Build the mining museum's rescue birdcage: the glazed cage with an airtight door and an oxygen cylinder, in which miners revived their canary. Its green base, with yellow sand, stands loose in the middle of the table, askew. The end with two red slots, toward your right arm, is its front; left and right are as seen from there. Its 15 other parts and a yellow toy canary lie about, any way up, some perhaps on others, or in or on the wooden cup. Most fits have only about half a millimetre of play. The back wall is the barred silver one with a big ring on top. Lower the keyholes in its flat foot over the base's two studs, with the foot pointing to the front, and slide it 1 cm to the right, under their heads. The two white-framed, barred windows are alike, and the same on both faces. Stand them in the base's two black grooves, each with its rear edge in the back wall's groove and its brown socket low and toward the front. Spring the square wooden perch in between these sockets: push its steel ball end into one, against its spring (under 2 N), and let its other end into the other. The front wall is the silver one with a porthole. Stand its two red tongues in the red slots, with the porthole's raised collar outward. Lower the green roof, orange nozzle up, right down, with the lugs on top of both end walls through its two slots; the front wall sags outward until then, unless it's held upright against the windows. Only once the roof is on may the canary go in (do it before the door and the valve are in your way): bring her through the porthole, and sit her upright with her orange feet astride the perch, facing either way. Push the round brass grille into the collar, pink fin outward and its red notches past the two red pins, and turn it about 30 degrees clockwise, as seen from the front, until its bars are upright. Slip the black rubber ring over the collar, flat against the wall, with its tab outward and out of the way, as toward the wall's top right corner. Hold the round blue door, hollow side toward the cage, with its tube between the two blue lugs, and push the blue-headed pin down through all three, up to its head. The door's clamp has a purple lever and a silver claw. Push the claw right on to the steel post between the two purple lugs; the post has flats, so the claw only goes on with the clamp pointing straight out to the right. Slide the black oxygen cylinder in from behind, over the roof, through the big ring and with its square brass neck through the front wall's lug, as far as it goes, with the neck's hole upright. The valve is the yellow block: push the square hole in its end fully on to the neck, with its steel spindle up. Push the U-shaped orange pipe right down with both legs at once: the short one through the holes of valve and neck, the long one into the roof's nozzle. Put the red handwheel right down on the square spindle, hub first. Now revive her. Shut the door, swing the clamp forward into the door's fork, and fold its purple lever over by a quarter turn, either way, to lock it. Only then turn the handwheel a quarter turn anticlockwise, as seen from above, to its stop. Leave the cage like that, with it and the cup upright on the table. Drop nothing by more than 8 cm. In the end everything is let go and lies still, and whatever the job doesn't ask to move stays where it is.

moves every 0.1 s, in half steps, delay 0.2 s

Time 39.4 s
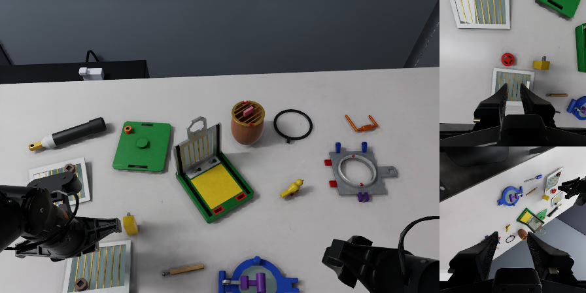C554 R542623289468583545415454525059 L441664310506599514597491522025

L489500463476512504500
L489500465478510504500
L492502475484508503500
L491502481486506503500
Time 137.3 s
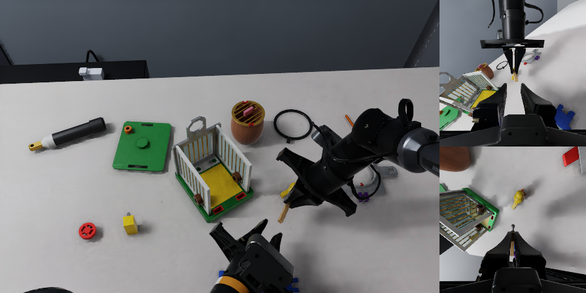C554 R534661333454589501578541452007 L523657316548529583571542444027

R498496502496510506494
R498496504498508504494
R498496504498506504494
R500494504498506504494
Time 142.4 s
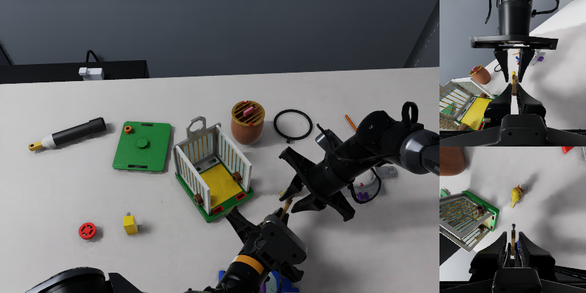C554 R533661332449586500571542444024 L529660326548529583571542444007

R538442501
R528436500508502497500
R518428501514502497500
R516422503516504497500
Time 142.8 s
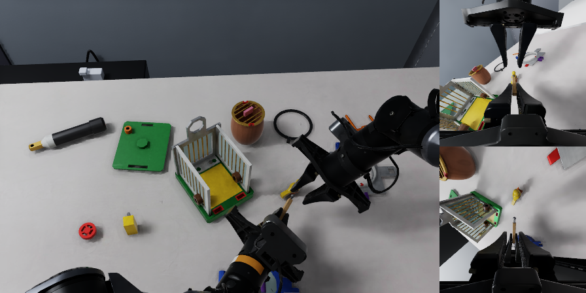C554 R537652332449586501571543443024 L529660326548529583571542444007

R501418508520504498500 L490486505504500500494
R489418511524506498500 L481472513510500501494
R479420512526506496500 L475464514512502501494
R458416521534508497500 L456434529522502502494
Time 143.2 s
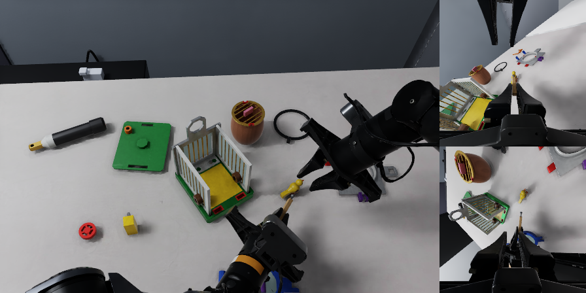C554 R538640333449585510569548446024 L529660326548529583571543444007

R441412531540512497500 L441410539532502501494
R426412542546514498500 L430392547538504501494
R418412546550514500500 L428386546540504501494
R414414547550514500500 L430388545540504503494
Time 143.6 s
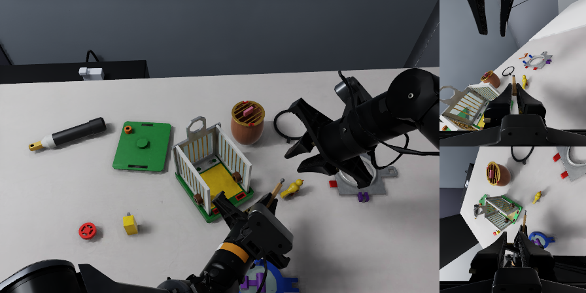C554 R529627335450583525568556452024 L522651331549521585569550448007

R414412549550514500500 L430390543540504503494
R435424541542512499500 L439402535536504503494
R459444533530510500500 L450418526530504502494
R476466526520506498500 L461436517522504502494
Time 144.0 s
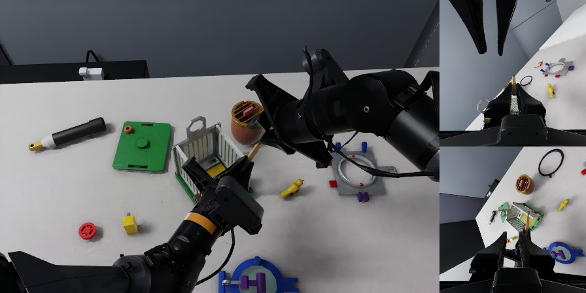C554 R515616340452575545566565462024 L512636339550506586567560456007

R482478523516504497500 L469450512518504501494
R486482519514504499500 L477462506514502499494
R493488517510502499500 L482468505510502499494
R497492516508502499500 L482470503508502497494
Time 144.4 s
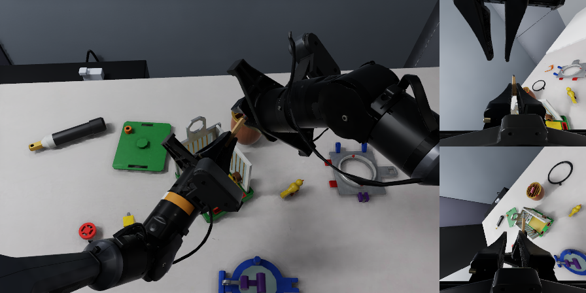C554 R509609343455569557564569467024 L504625344552495585565567464007

R499494514506500498500 L484472503508502497494
R499496512506500498500 L484474503508500497494
R499496512506500498500 L486476503508500497494
R499496512506500498500 L486472503508500497494
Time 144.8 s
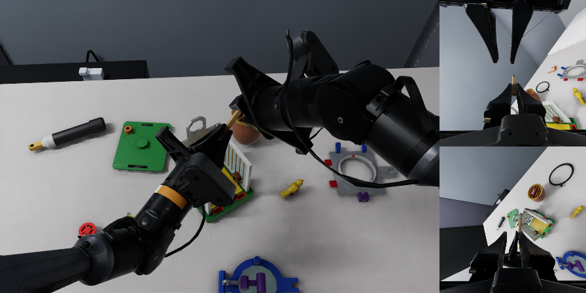C554 R508608344455568558564570468024 L502622345553492584564569466007

R499496510 L486470503508502497494
R500496506 L488474501506502496494
L492478497504500496494
L496482496
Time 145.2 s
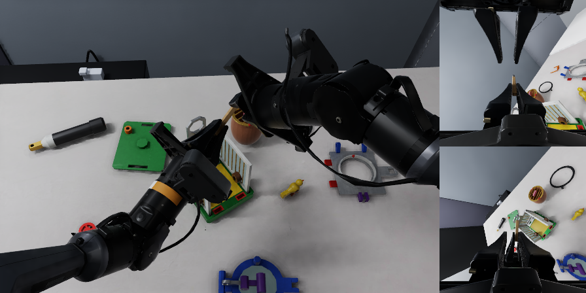C554 R508608345456567559564570469024 L501621346553490584564570468007

L496484496
L498486496
L498488496
L498490498
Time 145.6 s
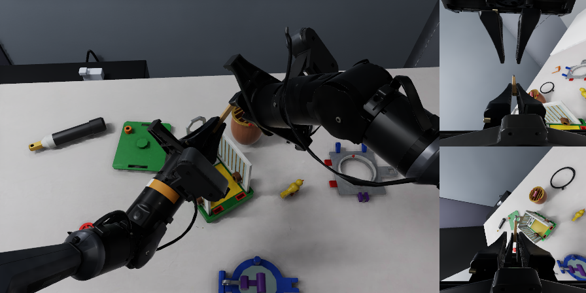C554 R508608345456567560565570470024 L500619347553489584564570469007

L498494498
hold
hold
hold
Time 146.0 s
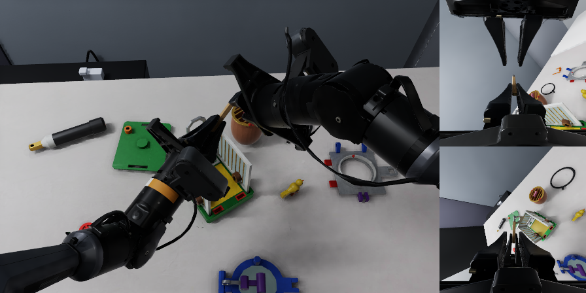C554 R508608345456567560565570470024 L500618346553488584564570469007

hold
R498510506
R493518513
R488526519498500502500
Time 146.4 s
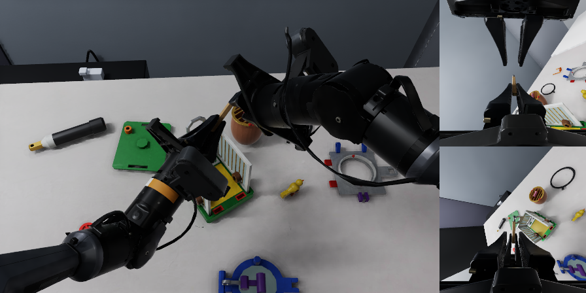C554 R508608346456567560565570470024 L500618346553488584565570469007

R488530521
R490526519
R493520515
R493516513
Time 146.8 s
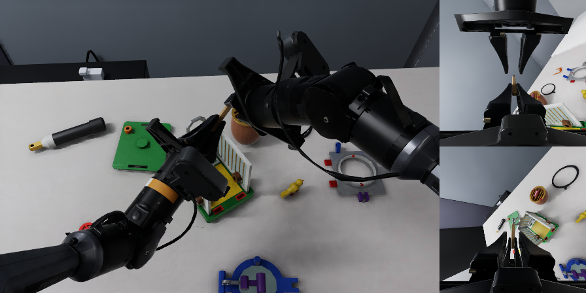C554 R506612348456567560565570469024 L499618346553488584565570470007

R493512511
R495510512
R493508511
R493508511
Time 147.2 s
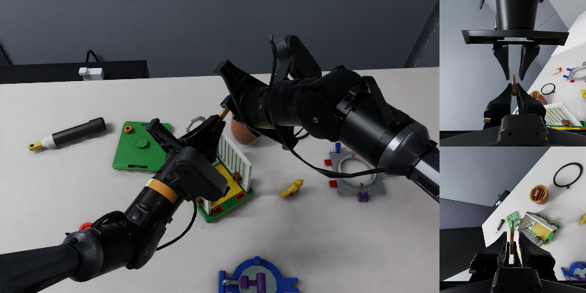C554 R505615350456567560565570469024 L499618346553488584565570469007

R495506508
R498504504
hold
hold
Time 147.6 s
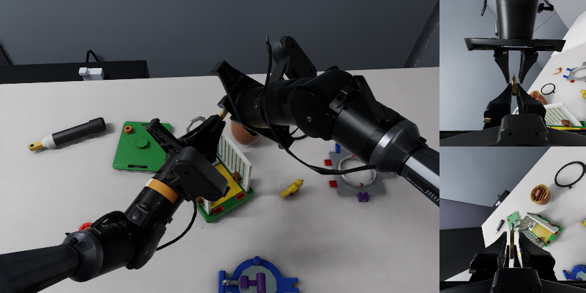C554 R504616352456567560565570469024 L499618346553488584565570469007

hold
R500500500500498502476
R502500500500498500476
R502500500500500500490
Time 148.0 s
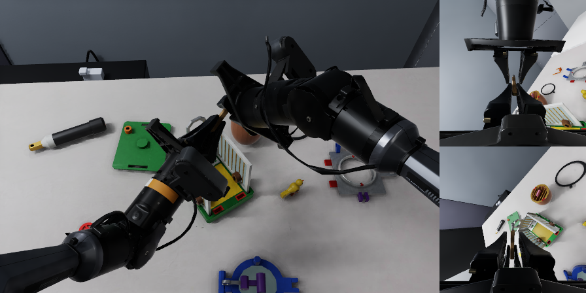C554 R504616352455567559564570469017 L499618346553488584565570469007

R502500500500502500494
R502500500500502500494
R502500500500502502494
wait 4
L502500500500500500518
L502500500500500500518
L502498500500500500513
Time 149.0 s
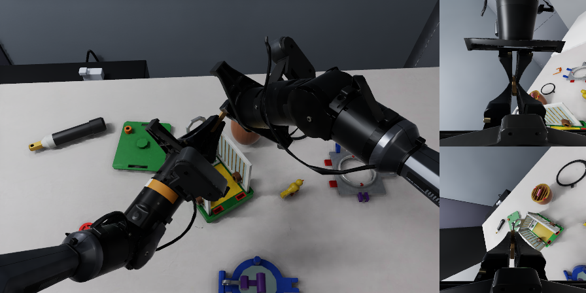C554 R504616352455567559564570470007 L499618346553488584565570469009

hold
hold
hold
hold
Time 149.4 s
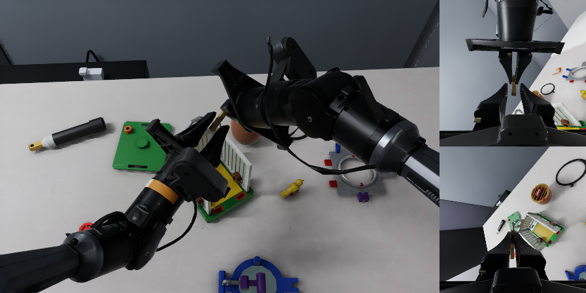C554 R504617352455566560563571469007 L500618346553488584565570469024

L491502489
L484504477
L470510453
L459516437
L464514445
L460524471490496505500
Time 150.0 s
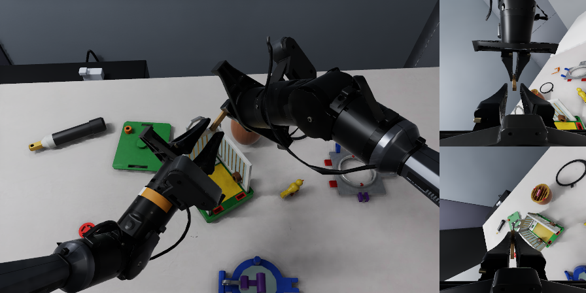C554 R504617352455566560564571469007 L497618341553488584565569469024

L456534493479490508500
R512506477502498500494 L453542516467486511500
R524514456504498502494 L449550536459482515500
R531530442506500504494 L458540543459484513500
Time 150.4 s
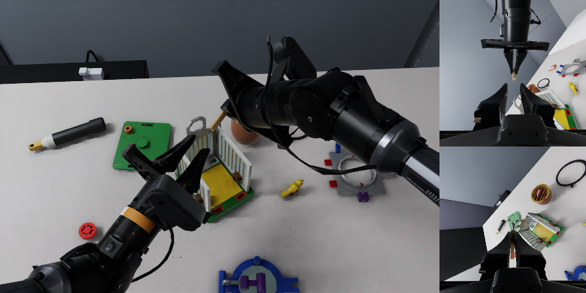C554 R504616352455566560564571469007 L491620336551493586565569467024

R529542442506500506494 L467524541461486507500
R527548444505500508494 L473512538465488505500
R520558455504500506494 L479502538466492501500
R513566465 L483494539466494501500
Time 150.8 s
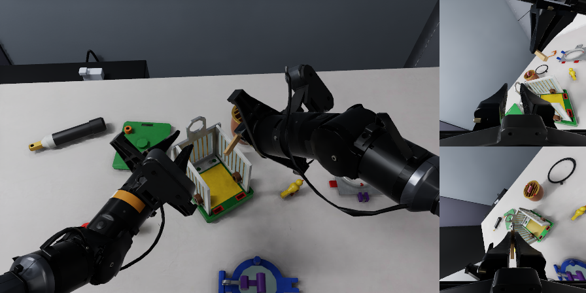C554 R510622342454565561564572471007 L484625342543514589565564459024

R508572471 L487490539466494499500
R502576480498500504494 L491486535466496497500
R495580488496500502494 L495484534466498495500
R490584495 L499488534464502495500
